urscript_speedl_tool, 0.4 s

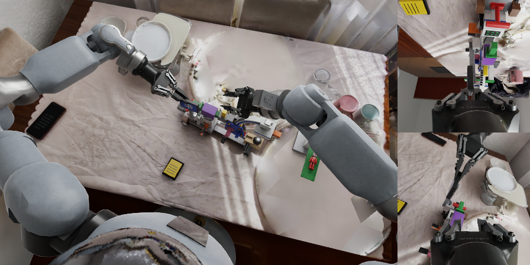R 81 754 388, -57 70 42, 23 -36 90, 32. L -40 760 391, 79 43 -44, 45 8 89, 11. Camera 1011, 0 94 35, 100 0 0

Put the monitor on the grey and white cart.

speedl(in_tool([0.000, 0.000, 0.000, 0.00, 0.00, 0.00]), a=5) # right
rq_move(174) # right
speedl(in_tool([0.022, -0.001, 0.012, 0.01, 0.14, 0.17]), a=5) # left
rq_move(255) # left
